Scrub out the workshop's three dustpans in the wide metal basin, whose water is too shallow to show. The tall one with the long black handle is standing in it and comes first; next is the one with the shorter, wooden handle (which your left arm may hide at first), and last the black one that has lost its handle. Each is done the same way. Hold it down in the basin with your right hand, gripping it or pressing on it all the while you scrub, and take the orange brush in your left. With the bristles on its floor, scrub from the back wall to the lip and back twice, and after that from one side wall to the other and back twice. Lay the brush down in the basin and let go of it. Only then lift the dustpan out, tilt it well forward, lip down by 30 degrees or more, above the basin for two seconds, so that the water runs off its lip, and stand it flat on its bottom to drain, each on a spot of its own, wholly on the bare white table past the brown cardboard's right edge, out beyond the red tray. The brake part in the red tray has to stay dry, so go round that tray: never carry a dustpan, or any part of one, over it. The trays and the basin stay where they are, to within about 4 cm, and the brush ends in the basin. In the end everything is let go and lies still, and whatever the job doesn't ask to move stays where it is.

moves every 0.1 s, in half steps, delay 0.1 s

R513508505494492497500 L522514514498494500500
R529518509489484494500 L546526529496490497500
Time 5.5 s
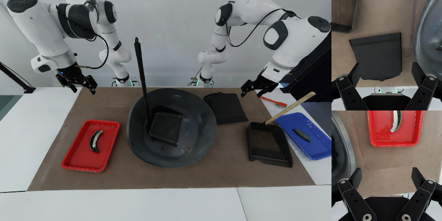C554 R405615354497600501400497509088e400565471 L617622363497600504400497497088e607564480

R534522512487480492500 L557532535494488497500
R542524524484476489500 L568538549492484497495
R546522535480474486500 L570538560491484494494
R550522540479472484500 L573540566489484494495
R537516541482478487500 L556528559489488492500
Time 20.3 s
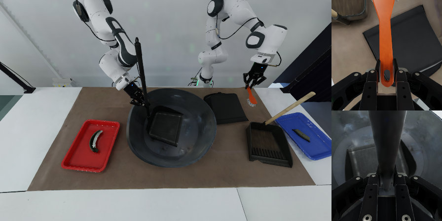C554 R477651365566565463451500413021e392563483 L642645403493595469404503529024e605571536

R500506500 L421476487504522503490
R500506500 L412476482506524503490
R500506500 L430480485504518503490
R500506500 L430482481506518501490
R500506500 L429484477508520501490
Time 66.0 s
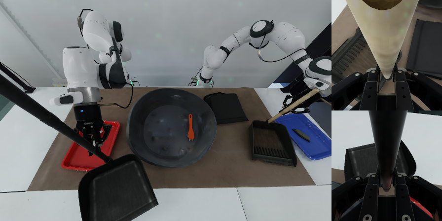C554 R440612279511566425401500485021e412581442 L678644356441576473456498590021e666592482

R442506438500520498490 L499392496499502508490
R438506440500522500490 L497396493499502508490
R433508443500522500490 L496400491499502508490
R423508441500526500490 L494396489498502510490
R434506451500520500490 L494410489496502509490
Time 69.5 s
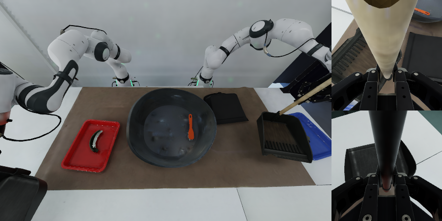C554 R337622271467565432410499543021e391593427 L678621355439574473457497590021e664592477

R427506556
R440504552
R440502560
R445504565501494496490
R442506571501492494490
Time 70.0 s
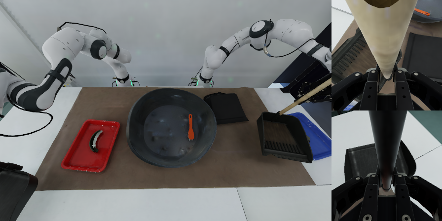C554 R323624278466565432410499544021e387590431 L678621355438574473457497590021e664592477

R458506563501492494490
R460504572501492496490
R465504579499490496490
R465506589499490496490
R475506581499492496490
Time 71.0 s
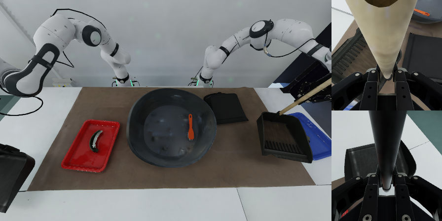C554 R304626300471566430407499538021e381580444 L678621355438574473457497590021e664592477

R474514587499492496490
R469516592498490498490
R475512579498492498490
R474512585498494498490
R474512585498494498490
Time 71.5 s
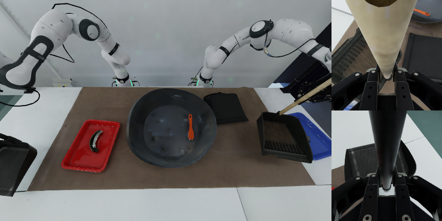C554 R296629312474566430406500534021e378576451 L678621355438574473457497590021e664592477

R469514592498492498490
R477512579498494498490
R475512583498494498490
R476514585498492498490
R473516591499492496490
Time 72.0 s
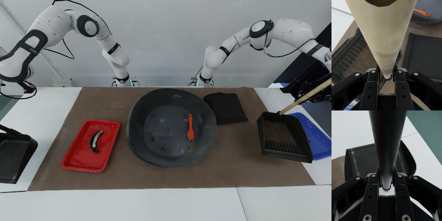C554 R287632323475565429405499532021e376574456 L678621355438574473457497590021e664592477

R483512578499492496490
R483512580501492496490
R483510582499492496490
R480512588499490496490
R486510575499492494490
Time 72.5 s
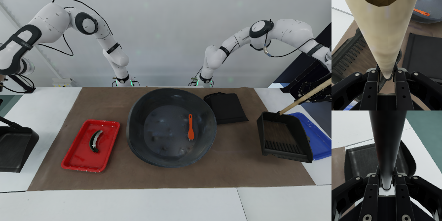C554 R277636338477566428404498529021e374572461 L678621355438574473457497590021e664592477

R485510579499492494490
R483510578497492495490
R478510585497492495490
R486508575497492495490
R486510575497494495490
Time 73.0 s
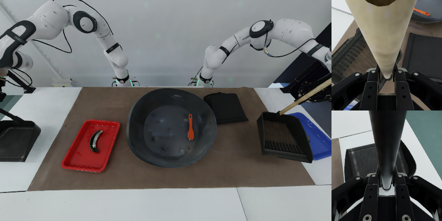C554 R269639350479567429404498526021e373572464 L678621355438574473457497590021e664592477

R489512569495494495490
R492512566495494495490
R493512560495494495490
R504504545495494495490
R513508531495494495490
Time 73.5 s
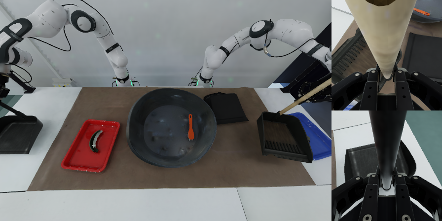C554 R263642359480567429403498525021e371571466 L678621355438574473457497590021e664592477

R519514518495494495490
R522518514495496495490
R518518512494496497490
R516518511494496497490
R512518510494498497490
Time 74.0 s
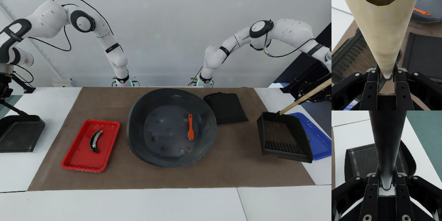C554 R264645360482567428403499523021e371571466 L678621355438574473457497590021e664592477

R510518510494498497490
R506518509494498497490
R504512509494500497490
R505508507
R505504505
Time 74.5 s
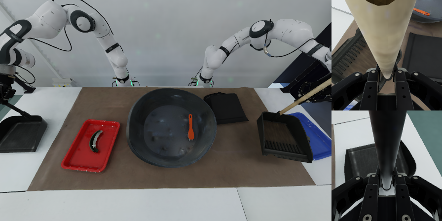C554 R265648361483567428403500523021e371571466 L678621355438574473457497590021e664592477

R505502505
R505502505
R505502505
R505502505
R503500505
R504498503
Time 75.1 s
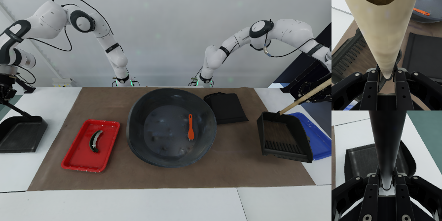C554 R265648362483566427403501523021e371571466 L678621355438574473457497590021e664592477

R504496501
R506496501
R506496499
R506496499
R506504501 L472492495500494500490
R506512501 L445484490500488500490
R506514501 L435482488498486500490
R504516499 L423480486498484498490
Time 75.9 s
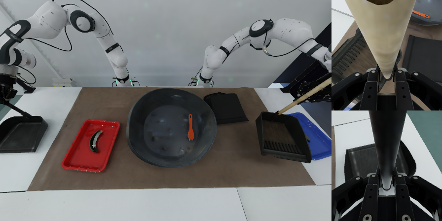C554 R265650362483566427403501523021e371571466 L673619353438573472455497589021e663590479

R502518498 L417482489501480496490
R500518498 L411482488503478496490
R499516496 L432492492503480496490
R497518495 L434498492505480497490
R495518495 L433498490503478496490
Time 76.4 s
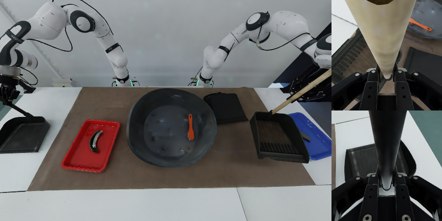C554 R266652362484566426403502523021e371572466 L657613351441574467449498586021e657582486

R495524495 L426494484502476498490
R495522495 L441500487502480498490
R495522495 L441504487502478498490
R494522497 L438506484502476498490
R494522497 L428504481500474500490
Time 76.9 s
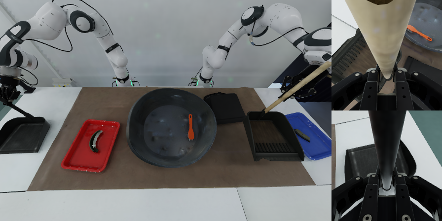C554 R266652362484565426403502522021e370572466 L643609349444574462441498581021e649576491

R494520497 L446510484502478498490
R494520497 L446516484502478498490
R494520497 L444518482502476498490
R494520497 L433514477502474500490
R494520497 L451518481502478502490
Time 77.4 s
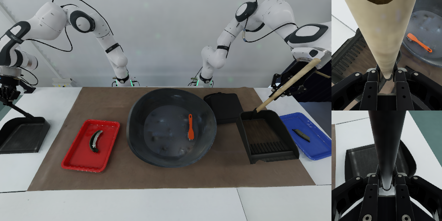C554 R266652362484565426403502522021e370572466 L627606348450574456433499574021e641571495

R494520497502500500540 L449522480502476502490
R494520497502500500540 L447524478502474502490
R494520497502500500540 L437522478502472502490
R496514497502500500540 L453526479502478502490
R497502495500500502528 L451530479502478500490
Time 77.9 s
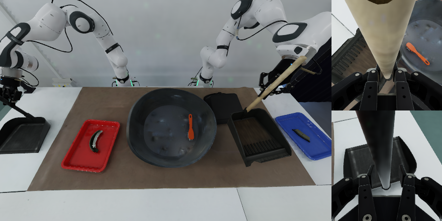C554 R265656362484566427403501523066e370572465 L610604346454574451425498567021e634568498

R499494494500500502515 L451532477502476500490
R499492494 L441530477502472500490
R501492494 L459532478502476498490
R501492494 L459534478503476496490
R501492494 L461536479503474496490
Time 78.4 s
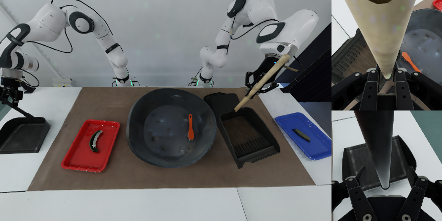C554 R265656362483566427403501523074e369572465 L595603345459573446419497558021e629566499

R501492496 L451534479503472496490
R501492496 L467534480503478496490
R504486509 L465536481503476496490
R506478523 L463536479503474496490
R510470536 L455536479503472496490
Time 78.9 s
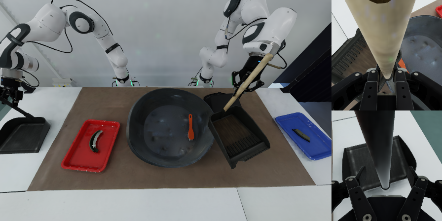C554 R265656362483566427403501523074e370572465 L582602345464574443414497550021e623564499

R511470539 L469536480501476496490
R521462553 L465538479501476496490
R529460564 L466540477501474496490
R537456576 L455538479502472498490
R539462566501494496500 L469538478502476498490
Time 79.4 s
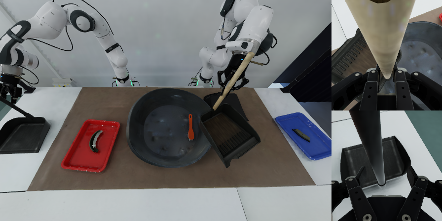C554 R264650369480565426403500525074e372570469 L565602346472574439408497539021e617563499

R541466565503494496500 L468538478502476498490
R539470562503494496500 L466538475501474496490
R539472564505494497500 L456534476501472496490
R537478554505494497500 L468532474500476498490
R533482543505494497500 L464532473502476498490
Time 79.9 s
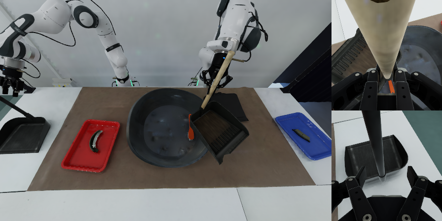C554 R266646377480564426403500526074e376568474 L550603349479574436404498528021e611562499

R531488530505494497500 L463530469502474498490
R528494524505494497500 L455528469502472498490
R527496519505494497500 L469528468503478496490
R525496519505494497500 L467530469505476497490
R525496519505494497500 L467532471505474495490
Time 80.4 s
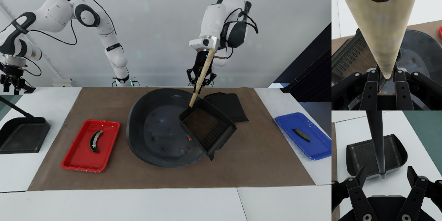C554 R266645378481564426403500525074e378567475 L537603351485573433402497519021e606562497

R525494519503494496500 L458532474505470495490
R525494519503494496500 L471530472505476497490
R525494519503494496500 L464530473505476497490
R525494519503494496500 L465532471505474497490
R523494518503494496500 L456532476505472495490
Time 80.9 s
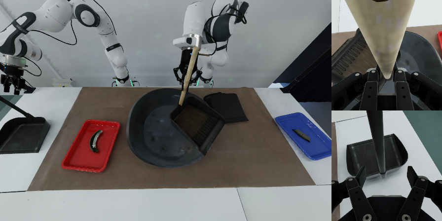C554 R267646378481564426403500525074e378567475 L524604355492573432400496507021e601563493

R521492518504494499500 L467532471505476495490
R516492515 L460534474505476495490
R512494510 L456534476505474495490
R509498508 L446536482505472495490
R507500505 L459536478505478495490
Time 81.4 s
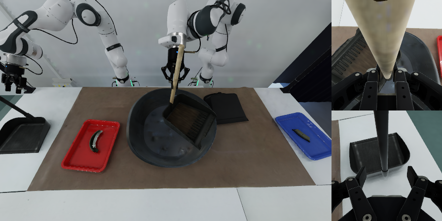C554 R269645379483565426403500522074e379566477 L510604359501573432400496494021e594564487

R505498505 L453540477505478495490
R503498505 L452544475505476495490
R503498505 L443546479505472493490
R503498505 L456544476505476493490
R503498505 L452556473505478493490
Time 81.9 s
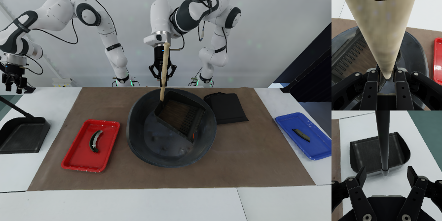C554 R269645380483566426402500522074e379566477 L498605364508574433401495484021e587566482

R504498503 L451568471503476492490
R504496503 L446578472503474492490
L459572470504480491490
L461584468504482491490
L468594464504482491490
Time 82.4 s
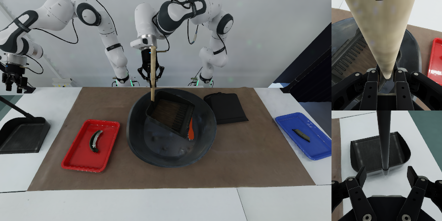C554 R269645380484566426402500521074e380566477 L485612366513574435403495475021e577571474

L468606464504480491490
L480594466502484490490
L480600464502486490490
L482606464502486490490
L484614465502484488490
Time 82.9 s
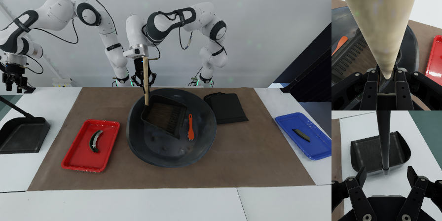C554 R269645380484566427403501522074e380566477 L477624366516575436405494469021e569577469

L492598466500486488490
L496598465500488488490
L500594465500490488490
L510578465500490488490
L514576466498492487490
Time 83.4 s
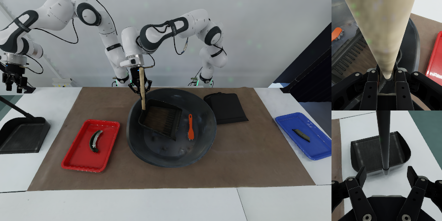C554 R269645380484566427403501522074e380566477 L472636366519576438407494464021e564582466

L519574465498492487490
L520574467498494487490
L522574468498494487490
L522572468498496489490
L522562468498496489490
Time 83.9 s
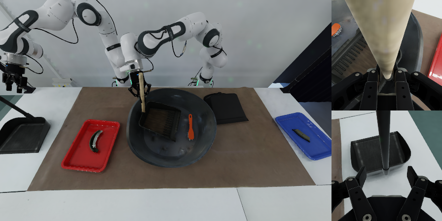C554 R269645380484566427403501522074e380566477 L471641365521576439407495463021e562584464

L524560468498498489490
L526560468498498489490
L526562470498498489490
L528566471498498489490
L528566471498498489490
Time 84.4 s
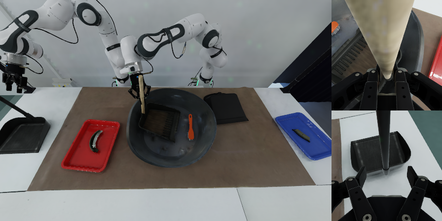C554 R269645380484566427403501522074e380566477 L471644365520576439407495463021e561585464

L530560471498498487490
L529554473498496487490
L529550473498496489490
L529546473498496489490
L529546473498498489490
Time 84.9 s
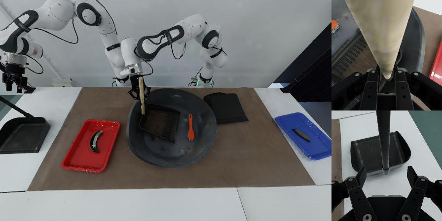C554 R269645380484566427403501522074e380566477 L470646365521576439407495462021e561585463

L530546471498498487490
L530546471498498487490
L530546471498498487490
L530546471498498487490
L529546473498498487490
L527542475498498489490
L520530481499500494490
L515516486
